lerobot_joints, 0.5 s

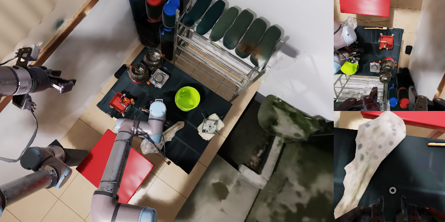R joints -52 -124 -83 -64 91 21, 625 11 67, -1 0 -100, -29 96 1, 34. L joints -77 -75 -70 -98 91 -1, 439 270 612, 45 12 -88, -26 97 0, 60. Camera 508 -178 1299, 15 16 -98, 72 -69 0
{"right_j1.pos": -52.5, "right_j2.pos": -124.3, "right_j3.pos": -82.6, "right_j4.pos": -63.5, "right_j5.pos": 90.8, "right_j6.pos": 21.4, "right_grip.pos": 39, "left_j1.pos": -77.2, "left_j2.pos": -75.0, "left_j3.pos": -69.5, "left_j4.pos": -98.2, "left_j5.pos": 91.3, "left_j6.pos": -1.4, "left_grip.pos": 68}

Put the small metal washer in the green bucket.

{"right_j1.pos": -52.0, "right_j2.pos": -124.6, "right_j3.pos": -84.0, "right_j4.pos": -61.9, "right_j5.pos": 90.6, "right_j6.pos": 20.8, "right_grip.pos": 38, "left_j1.pos": -77.2, "left_j2.pos": -75.0, "left_j3.pos": -69.5, "left_j4.pos": -98.2, "left_j5.pos": 91.3, "left_j6.pos": -1.4, "left_grip.pos": 69}
